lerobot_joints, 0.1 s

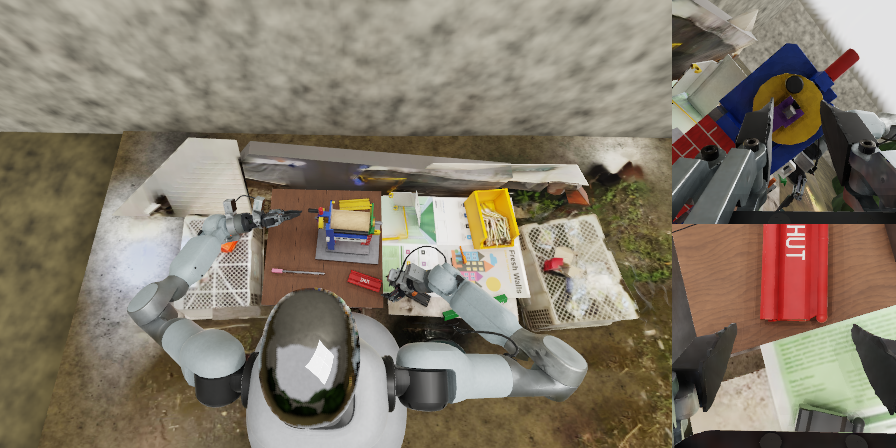R joints -54 16 -15 110 26 -22 -38, 270 -208 35, 6 51 -86, 95 -30 -12, 73. L joints 26 -41 27 -67 -87 19 75, 474 111 254, 13 -98 16, -65 4 76, 29. Camera 63 -34 1337, 33 1 -94, 3 -100 0
{"right_j1.pos": -54.4, "right_j2.pos": 16.3, "right_j3.pos": -15.4, "right_j4.pos": 110.4, "right_j5.pos": 25.8, "right_j6.pos": -22.4, "right_j7.pos": -37.5, "right_grip.pos": 79, "left_j1.pos": 25.9, "left_j2.pos": -41.1, "left_j3.pos": 27.4, "left_j4.pos": -66.6, "left_j5.pos": -87.0, "left_j6.pos": 19.2, "left_j7.pos": 74.6, "left_grip.pos": 31}

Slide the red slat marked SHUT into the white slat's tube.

{"right_j1.pos": -54.3, "right_j2.pos": 17.4, "right_j3.pos": -15.8, "right_j4.pos": 109.7, "right_j5.pos": 25.0, "right_j6.pos": -22.7, "right_j7.pos": -37.3, "right_grip.pos": 80, "left_j1.pos": 25.9, "left_j2.pos": -41.1, "left_j3.pos": 27.4, "left_j4.pos": -66.6, "left_j5.pos": -87.0, "left_j6.pos": 19.2, "left_j7.pos": 74.6, "left_grip.pos": 33}
